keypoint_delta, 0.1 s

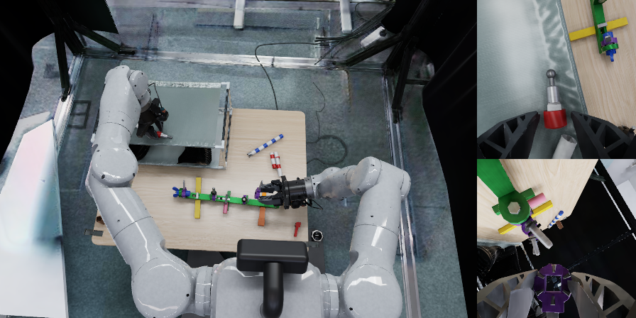R 72 1164 354, -97 22 -8, -4 -51 -86, 34. L -278 1087 550, 16 98 -13, -29 -8 -95, 30. Camera 1304, 0 92 38, 100 0 0

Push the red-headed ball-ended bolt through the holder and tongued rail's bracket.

R500500500499493489500506511 L500501495499504505499501518
